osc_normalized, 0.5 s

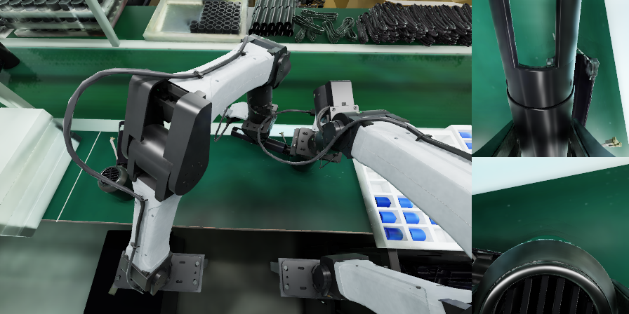R 316 -182 81, 40 -7 -91, -17 -98 0, 73. L 345 -47 80, -11 -13 -99, 93 -36 -6, 34. Camera 38 9 549, 46 3 -89, 4 -100 -1

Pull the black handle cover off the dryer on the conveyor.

[0.000, 0.000, 0.000, 0.000, 0.000, 0.000, 0.36, -0.086, 0.055, 0.001, 0.003, 0.011, -0.001, 1.00]
